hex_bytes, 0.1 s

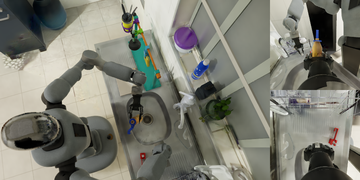R 156 1378 -28, 2 100 -1, -94 2 -33, 25. L -2 1283 159, -7 30 -95, -97 20 14, 53. Camera 1444, 0 96 29, 100 0 0

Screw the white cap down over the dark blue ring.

74E84F6F386A7EB72FFFF800800800800800800E0A
